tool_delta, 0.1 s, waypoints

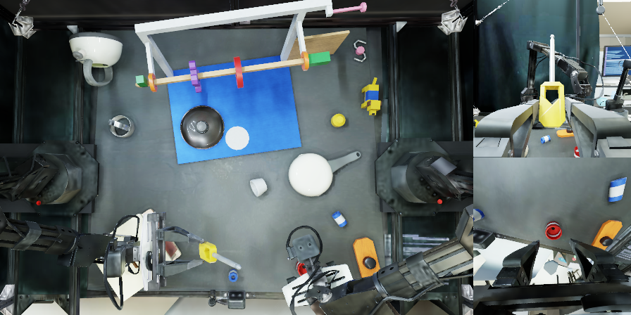R 172 800 -244, 0 100 -1, 94 1 33, 63. L -80 628 -147, 94 -35 2, 2 -1 -100, 31. Camera 870, -1 100 6, 100 1 0

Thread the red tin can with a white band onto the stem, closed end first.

R501499498501500500500 L492499496500498502489
